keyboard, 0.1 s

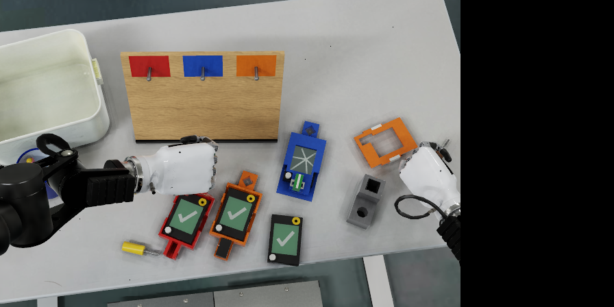R 380 1108 379, 20 94 28, -79 -1 61, 31, tips -64 120 175, -73 172 192, -67 123 143, -86 121 132, -107 126 124. L -67 979 334, 1 96 27, 100 1 -6, 0, tips 30 124 189, 33 162 198, 40 128 150, 61 130 141, 81 136 135. Camera 1117, 0 94 35, 100 0 0

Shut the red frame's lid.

R> a1 r2 w2 z5 L> a5 f6 s16 k2
